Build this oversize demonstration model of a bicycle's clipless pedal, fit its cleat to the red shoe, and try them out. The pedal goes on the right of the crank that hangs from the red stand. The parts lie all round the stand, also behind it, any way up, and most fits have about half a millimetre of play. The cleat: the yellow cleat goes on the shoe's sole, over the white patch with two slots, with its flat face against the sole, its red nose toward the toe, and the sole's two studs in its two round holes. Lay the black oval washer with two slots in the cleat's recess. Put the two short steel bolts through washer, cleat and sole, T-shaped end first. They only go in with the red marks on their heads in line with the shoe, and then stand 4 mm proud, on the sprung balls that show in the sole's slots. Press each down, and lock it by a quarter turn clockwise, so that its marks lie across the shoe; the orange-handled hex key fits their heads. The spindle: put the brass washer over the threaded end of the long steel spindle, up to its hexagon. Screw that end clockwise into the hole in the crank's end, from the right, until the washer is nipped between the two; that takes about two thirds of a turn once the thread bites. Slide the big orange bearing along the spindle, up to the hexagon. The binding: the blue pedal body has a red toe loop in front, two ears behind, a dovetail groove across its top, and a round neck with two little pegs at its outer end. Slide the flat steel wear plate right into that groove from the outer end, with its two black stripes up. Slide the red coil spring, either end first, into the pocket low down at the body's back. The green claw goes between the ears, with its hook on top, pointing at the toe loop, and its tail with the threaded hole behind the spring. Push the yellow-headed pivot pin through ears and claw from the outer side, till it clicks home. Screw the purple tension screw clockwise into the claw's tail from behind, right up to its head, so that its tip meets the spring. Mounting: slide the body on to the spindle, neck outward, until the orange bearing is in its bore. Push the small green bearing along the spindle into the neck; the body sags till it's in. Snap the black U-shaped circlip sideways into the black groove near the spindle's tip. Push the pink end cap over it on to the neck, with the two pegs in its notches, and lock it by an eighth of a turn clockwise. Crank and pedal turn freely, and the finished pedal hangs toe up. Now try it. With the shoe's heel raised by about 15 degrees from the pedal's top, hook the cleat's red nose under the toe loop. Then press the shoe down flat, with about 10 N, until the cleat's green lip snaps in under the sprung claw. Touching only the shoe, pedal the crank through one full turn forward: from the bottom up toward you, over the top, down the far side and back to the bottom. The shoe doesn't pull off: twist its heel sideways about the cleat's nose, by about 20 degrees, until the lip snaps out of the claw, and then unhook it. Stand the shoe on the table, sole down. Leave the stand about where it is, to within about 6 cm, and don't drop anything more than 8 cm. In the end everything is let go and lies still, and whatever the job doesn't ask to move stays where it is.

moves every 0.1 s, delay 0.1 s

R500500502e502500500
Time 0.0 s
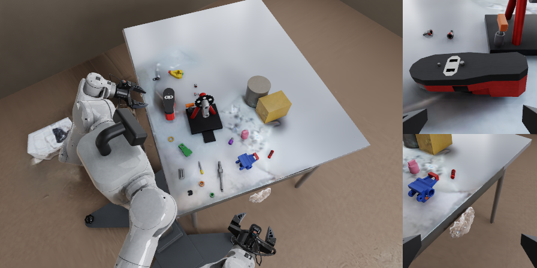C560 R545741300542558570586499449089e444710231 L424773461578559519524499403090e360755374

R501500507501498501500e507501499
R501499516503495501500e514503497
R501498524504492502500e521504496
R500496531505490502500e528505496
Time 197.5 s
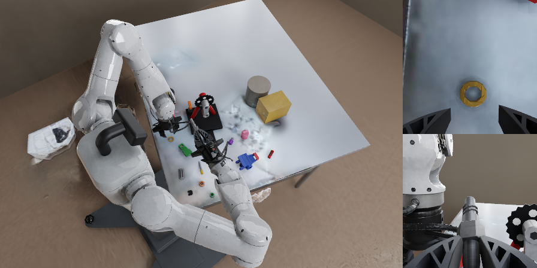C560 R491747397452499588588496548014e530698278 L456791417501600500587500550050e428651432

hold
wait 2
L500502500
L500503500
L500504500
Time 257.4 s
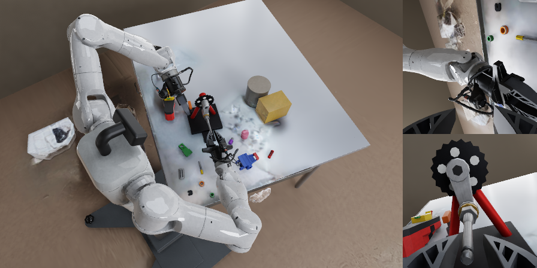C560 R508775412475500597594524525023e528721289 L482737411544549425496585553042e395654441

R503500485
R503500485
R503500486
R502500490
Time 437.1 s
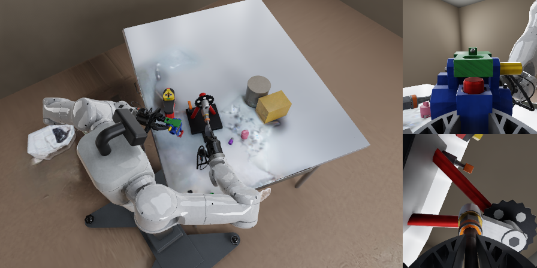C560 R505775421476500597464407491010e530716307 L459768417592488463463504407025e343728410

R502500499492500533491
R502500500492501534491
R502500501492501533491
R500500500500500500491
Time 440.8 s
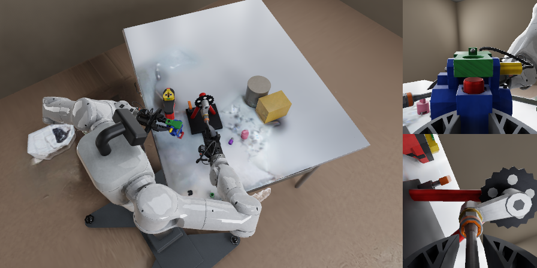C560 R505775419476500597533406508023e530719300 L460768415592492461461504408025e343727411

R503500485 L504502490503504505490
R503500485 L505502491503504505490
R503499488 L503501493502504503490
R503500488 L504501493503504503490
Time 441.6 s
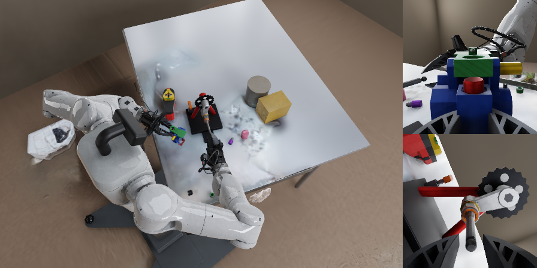C560 R507775409476500597534406508023e530716292 L463771408587507451450505413025e343723416

R503500490499500504519 L505502489504505505490
R502500493498500508519 L506502488504506506490
R501500495498500508510 L507502487504506506490
R501500496498500505500 L505500490503505504490
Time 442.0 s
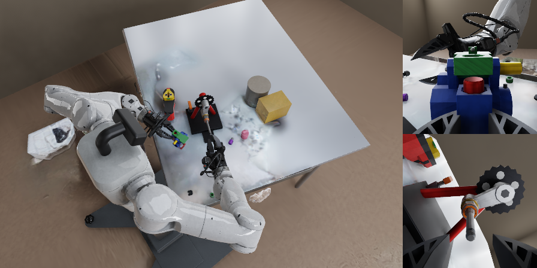C560 R509775404476500597541409510040e530715289 L466772403581519445443504418025e345721420

R501500494498500508500 L504500492502504503490
R502500492497501512500 L505501493503504504490
R501501494492501528500 L504500495502503502490
R500500497489500543500 L502499499
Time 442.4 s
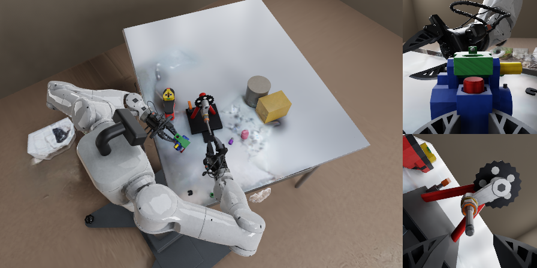C560 R509775402476500597558419514040e530714287 L467773399577525441438503421025e347720424

R500498499489500547500
R499500499489500547500
R499501500492500532500
R499501500495500519500
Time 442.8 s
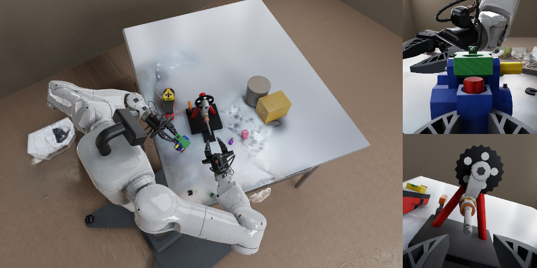C560 R510775401477500597594474522040e531712288 L468773399576525440438504422025e348720424

R500501500496500514500
R500501500496500513500
R500501500496500513500e497508490
R499501500497500513500e495510487
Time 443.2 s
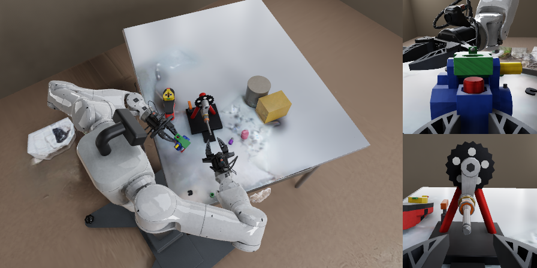C560 R509775401477501597597498523040e531711289 L468773399576525440438504422025e348720424

R505502500496504511500
R506505501494505508500
R504505500494505507500
R504504501495505507500
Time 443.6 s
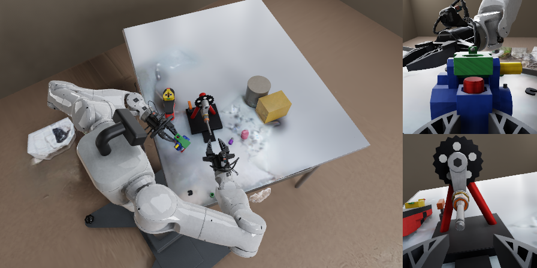C560 R511777402481505598597514518040e530713286 L468773399576525440438504422025e348720424

R507507501494507503500e498502492
R510509502492508499500e498500493
R509509501492509499500
R509509502492509498500
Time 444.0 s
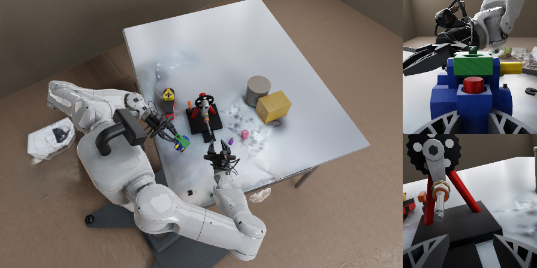C560 R515780402492515599598518505040e530713284 L468773399576525440438504422025e348720424

R508509502492509498500
R508509502492508498500
R502505501496504499500
R503505501496505499500
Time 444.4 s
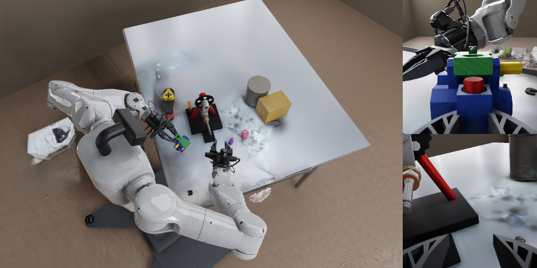C560 R519784403505525597598515491040e530712285 L468773399576525440438504422025e348720424

R506509501493507499500
R505508502493507499500
R504504503496505499500
R503504503496504499500
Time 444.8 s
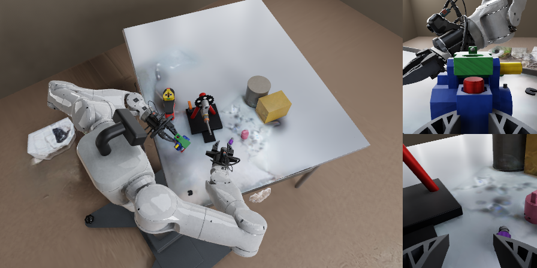C560 R523787403515533593597512480040e531712287 L468773399576525440438504422025e348720424

R505506502495505499500
R504505502495505499500
R503505502496504499500
R502504502496504499500
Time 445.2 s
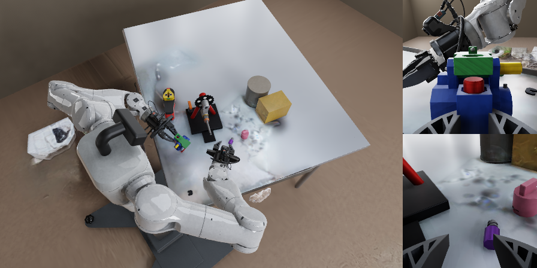C560 R525790404523539589596508472040e531712289 L468773399576525440438504422025e348720424

R502503501497503500500
R501502502498502500500
R502503501497503499500
R502503501497503499500
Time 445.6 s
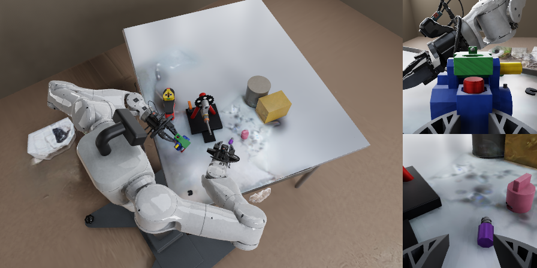C560 R527791404528542586594506467040e531713291 L468773399576525440438504422025e348720424

R501503501497502500500
R501503501498502500500
R502502501498502500500
R502503501498502500500
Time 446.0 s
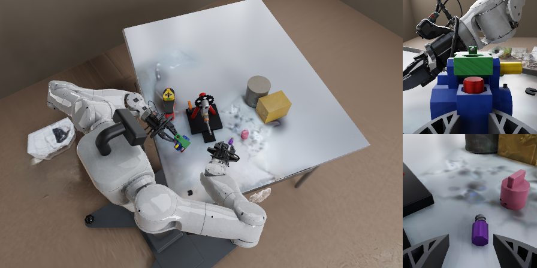C560 R528792404531545584593504463040e531713293 L468773399576525440438504422025e348720424

R502503501498502499500
R501503501498502499500
R500503500498502500500
R501503500497502500500
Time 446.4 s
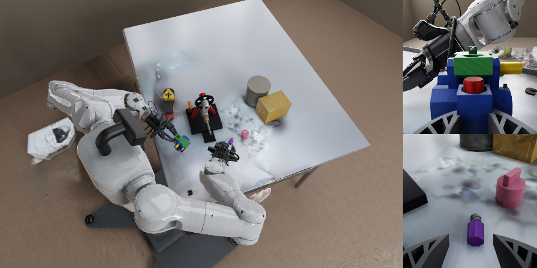C560 R529793405534547581592502460040e531713295 L468773399576525440438504422025e348720424

R501504500497502500500
R501503501
R502503501498502499500
R502503500498502499500
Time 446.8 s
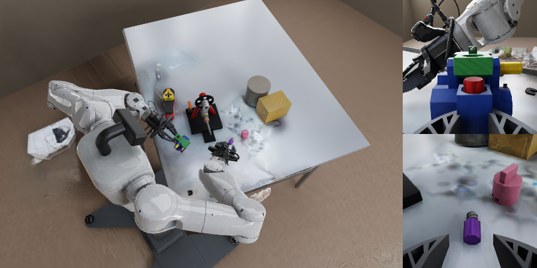C560 R530794405536549579591501458040e532713296 L468773399576525440438504422025e348720424

R499502501
hold
hold
hold
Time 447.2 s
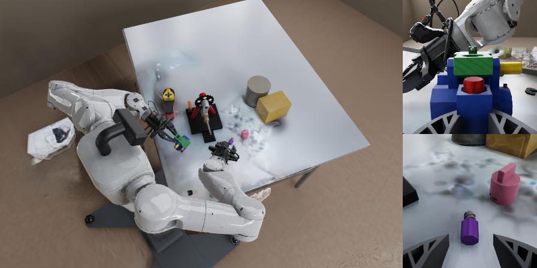C560 R530795405538550578590500456040e531714297 L468773399576525440438504422025e348720424

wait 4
R501502503
R503504506
R502502504
R502502504
R502503506
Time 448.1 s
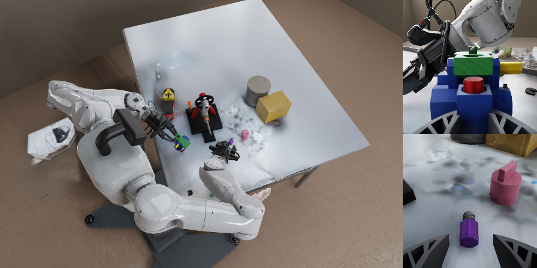C560 R531796406538550578590500456040e531714299 L468773399576525440438504422025e348720424

R502503506
R502503505500501500500
R502503505
R501502505
